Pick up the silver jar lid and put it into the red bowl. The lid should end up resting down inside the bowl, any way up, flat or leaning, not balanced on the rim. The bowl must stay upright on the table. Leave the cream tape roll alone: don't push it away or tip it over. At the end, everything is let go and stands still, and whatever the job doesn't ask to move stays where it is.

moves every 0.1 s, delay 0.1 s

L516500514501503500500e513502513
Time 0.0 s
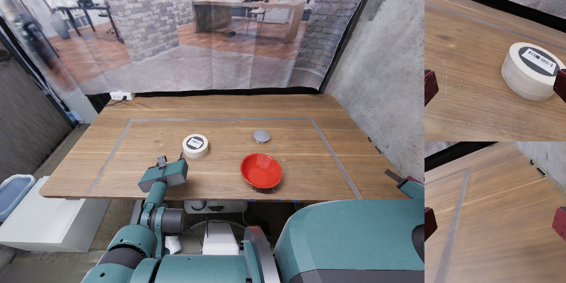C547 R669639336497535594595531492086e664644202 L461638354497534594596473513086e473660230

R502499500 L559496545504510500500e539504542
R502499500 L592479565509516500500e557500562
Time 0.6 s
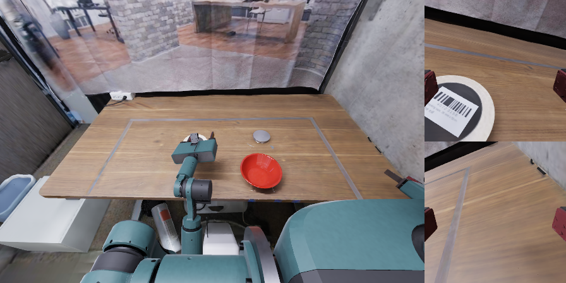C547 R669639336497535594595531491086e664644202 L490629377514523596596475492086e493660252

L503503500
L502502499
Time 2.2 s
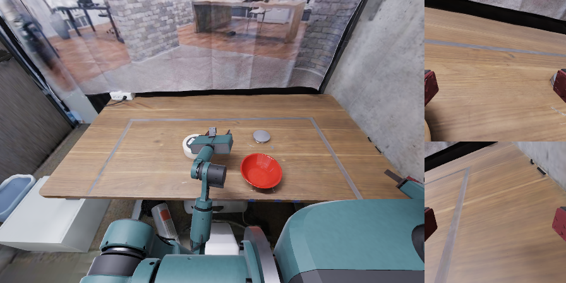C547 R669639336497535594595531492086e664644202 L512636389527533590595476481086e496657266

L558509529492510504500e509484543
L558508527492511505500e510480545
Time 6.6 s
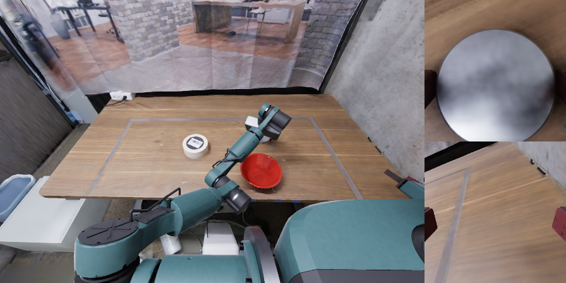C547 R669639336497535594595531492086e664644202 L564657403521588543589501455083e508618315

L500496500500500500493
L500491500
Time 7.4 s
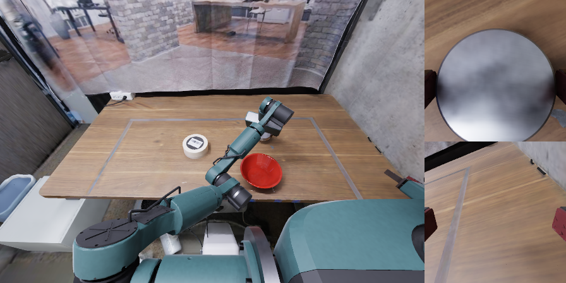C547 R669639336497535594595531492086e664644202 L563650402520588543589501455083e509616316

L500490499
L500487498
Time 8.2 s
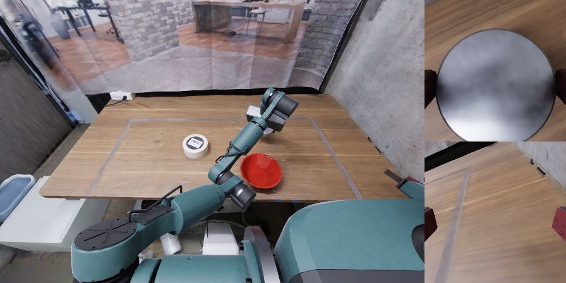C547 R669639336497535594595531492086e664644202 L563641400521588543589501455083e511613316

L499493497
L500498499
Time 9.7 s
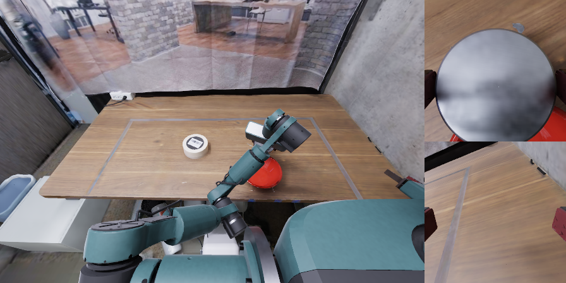C547 R669639336497535594595531492086e664644202 L555637367517587546590506456083e509632304

L489505453498501497490e497521479
L490505461497501497490e497516482
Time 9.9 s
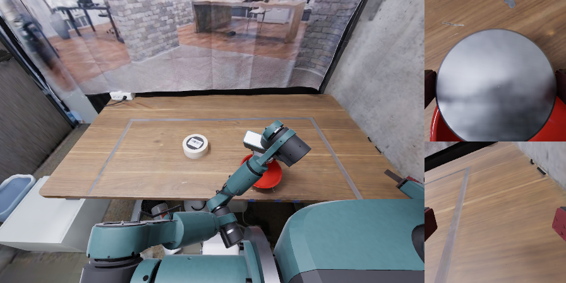C547 R669639336497535594595531492086e664644202 L553637357519587545589504455083e509636300

L492504469497500498490e498512486
L495503482e499507492
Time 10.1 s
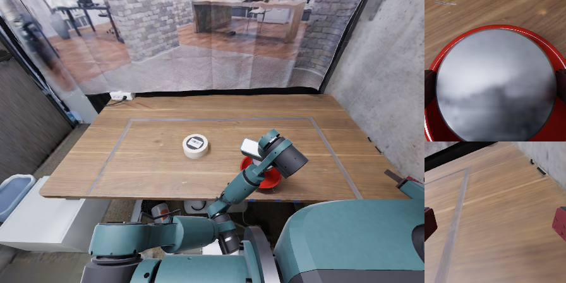C547 R669639336497535594595531492086e664644202 L551638351520587544589502455083e508639297

L498502494e499503496
hold
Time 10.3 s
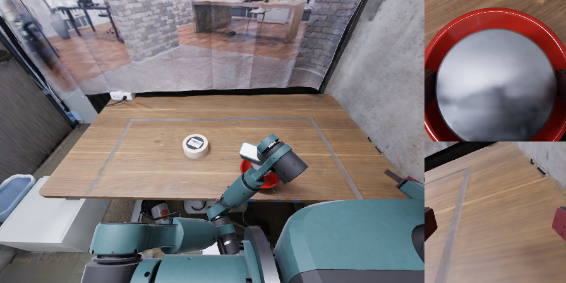C547 R669639336497535594595531492086e664644202 L550639346521588543589501455083e508640295

hold
hold
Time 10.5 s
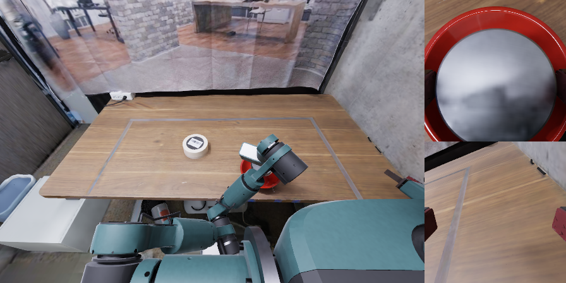C547 R669639336497535594595531492086e664644202 L550639346521588543589501455083e508641295

hold
L500504499500501499490
L500508500
L500512500
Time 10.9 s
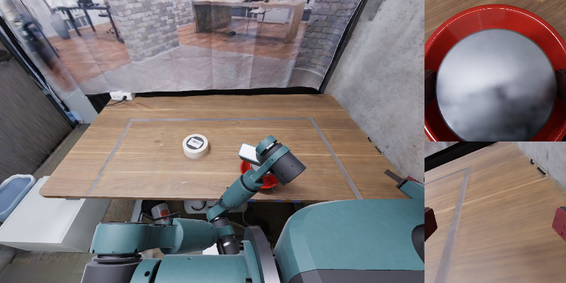C547 R669639336497535594595531492086e664644202 L550640346521588543589500455083e507642294

L500513500
L500514499e500509485
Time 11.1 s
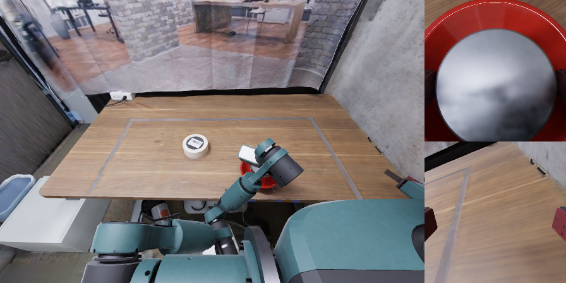C547 R669639336497535594595531492086e664644202 L550642346522588543589500455083e506643293

L499514499e501509483
L500514499
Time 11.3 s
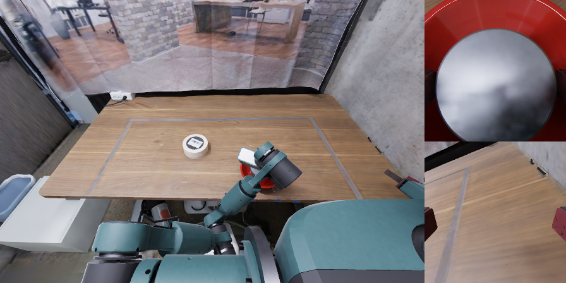C547 R669639336497535594595531492086e664644202 L550645346522588543589500455083e506645290

L500514500
L500513500
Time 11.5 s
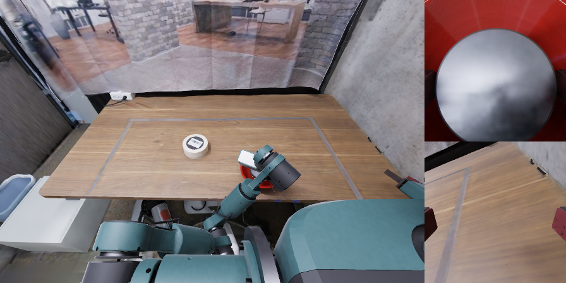C547 R669639336497535594595531492086e664644202 L550648346522588543589500455083e505647288

L500511500e502506487
L500508500e505505486
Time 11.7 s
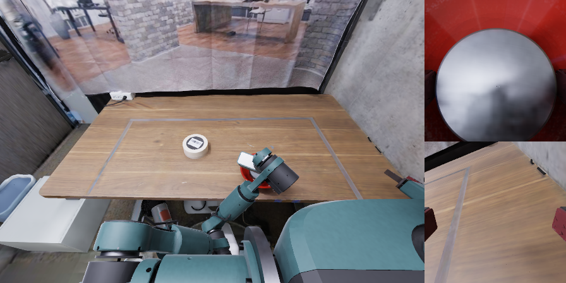C547 R669639336497535594595531492086e664644202 L550651346522588543589500455083e504648286

L500507499
L500505499
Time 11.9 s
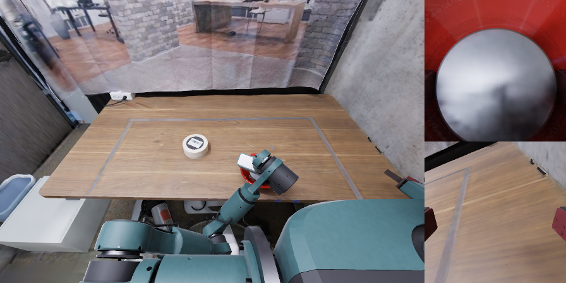C547 R669639336497535594595531492086e664644202 L550652346521588543589500455083e505649284

L500503500
L500502500500500500514e504501493
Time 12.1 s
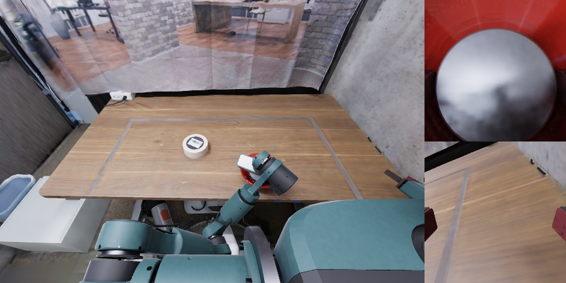C547 R669639336497535594595531492086e664644202 L550653346522588543589500455083e505649283

Le505500494
hold
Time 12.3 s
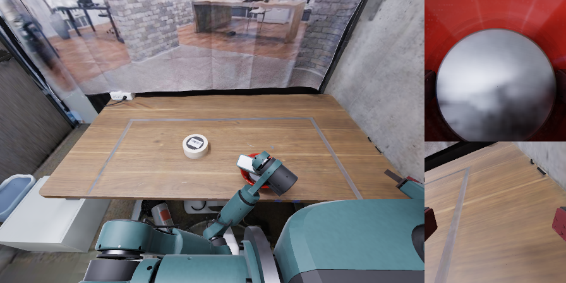C547 R669639336497535594595531492086e664644202 L550654346521588543589500455085e505649282

hold
hold
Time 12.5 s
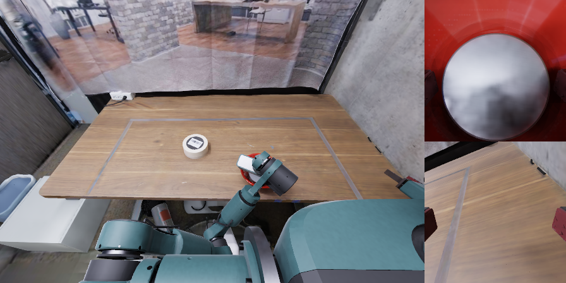C547 R669639336497535594595531492086e664644202 L550654346521588543589500455086e506649282

hold
L500495500
L500490500
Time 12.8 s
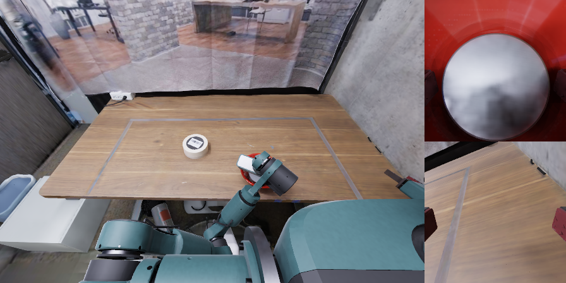C547 R669639336497535594595531492086e664644202 L550654346521588543589500455086e506649282

L500487500
L500486500
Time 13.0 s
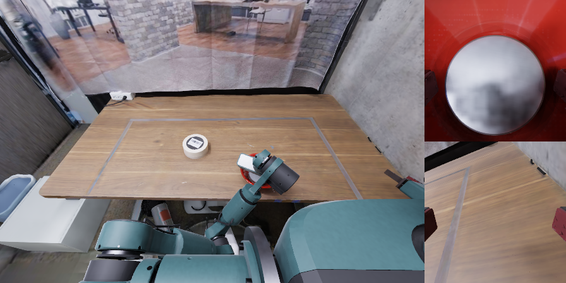C547 R669639336497535594595531492086e664644202 L550652346521588542589500455086e507648283

L500488500e513494497
L500489499e514494496
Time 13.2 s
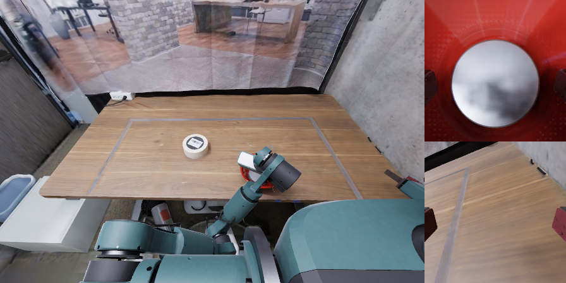C547 R669639336497535594595531492086e664644202 L550649346521588543589500455086e509647283

L500488498
L499489499
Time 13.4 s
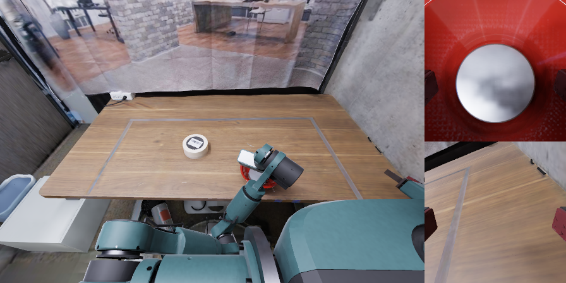C547 R669639336497535594595531492086e664644202 L550646346521588542589500455086e512645283

L499488499
L499487499
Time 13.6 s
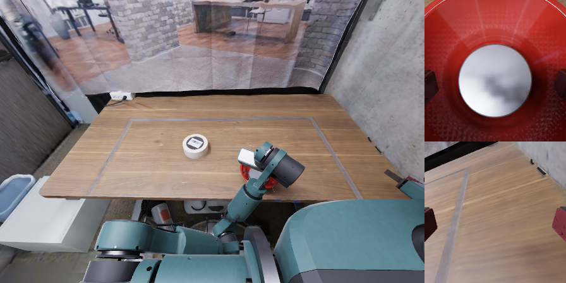C547 R669639336497535594595531492086e664644202 L550644345521588542589500455086e513644284

L500488499
L499488498e511493498
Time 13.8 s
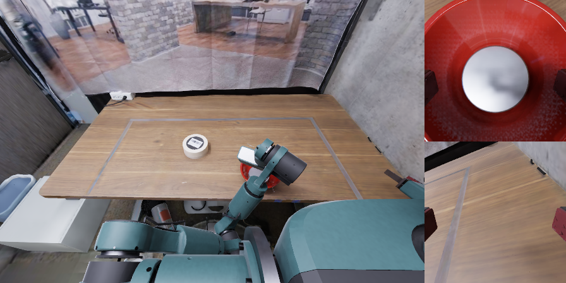C547 R669639336497535594595531492086e664644202 L549642345521588542589500455086e515643285

L498488497e512493498
L499489497
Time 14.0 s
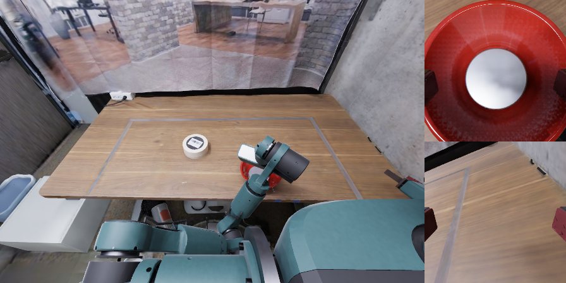C547 R669639336497535594595531492086e664644202 L549639345521588543589500455086e517641285

L498489496
L497488495
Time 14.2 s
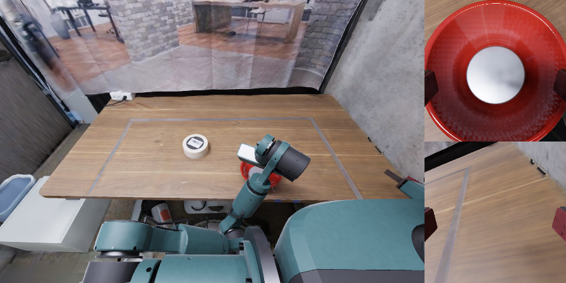C547 R669639336497535594595531492086e664644202 L548637344521588542589500455086e518640285

L499493497
hold
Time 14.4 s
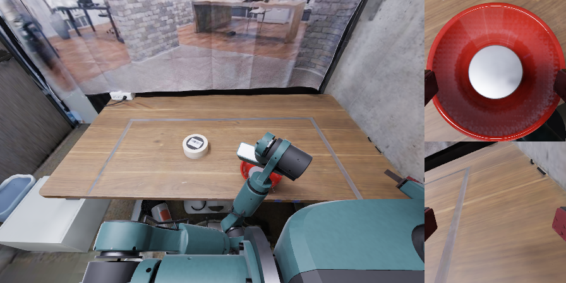C547 R669639336497535594595531492086e664644202 L548635343521588542589500455086e519639286

hold
hold
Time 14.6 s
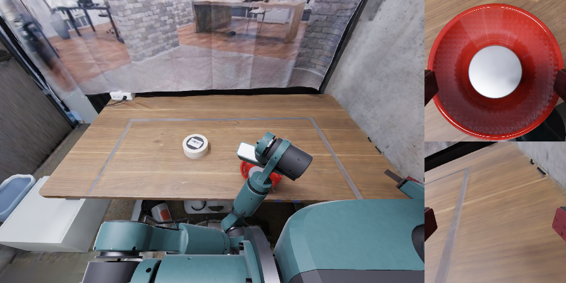C547 R669639336497535594595531492086e664644202 L548634343522588542589500455086e519638286

hold
hold
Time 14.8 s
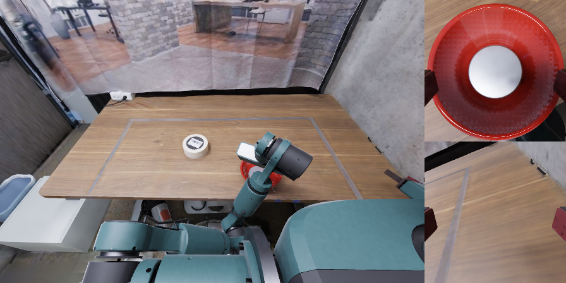C547 R669639336497535594595531492086e664644202 L548634343522588542589500455086e519638286

hold
hold
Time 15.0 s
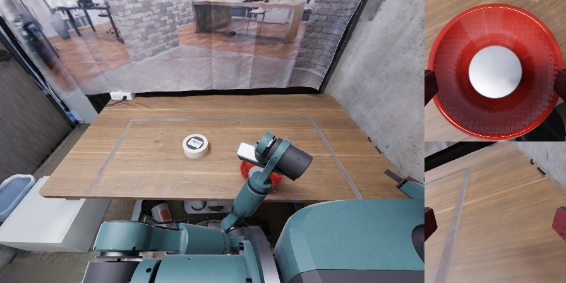C547 R669639336497535594595531492086e664644202 L548634343522588542589500455086e519638286

hold
hold
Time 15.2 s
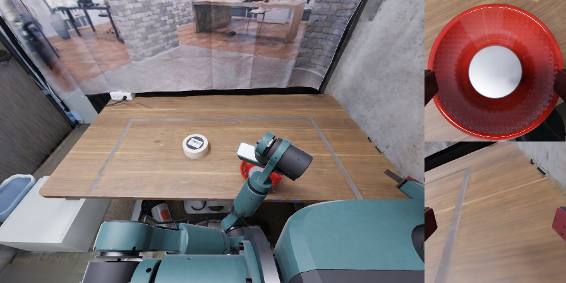C547 R669639336497535594595531492086e664644202 L548634343522588542589500455086e519638286

hold
hold
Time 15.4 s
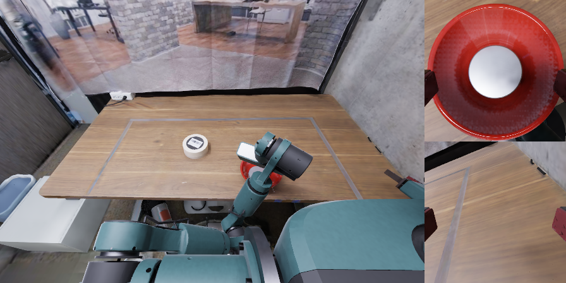C547 R669639336497535594595531492086e664644202 L548634343522588542589500455086e519638286

hold
hold
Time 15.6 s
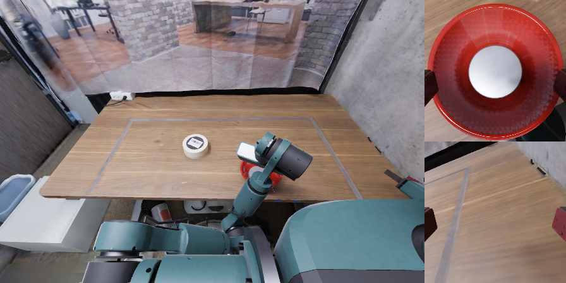C547 R669639336497535594595531492086e664644202 L548634343522588542589500455086e519638286

done
